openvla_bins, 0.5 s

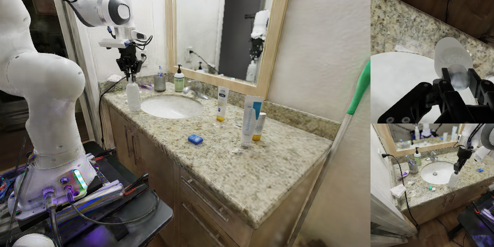R -259 -214 876, -1 89 46, -89 -21 40, 30. Camera 386, 1 -89 -45

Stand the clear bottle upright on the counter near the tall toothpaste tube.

167 144 87 128 123 125 1
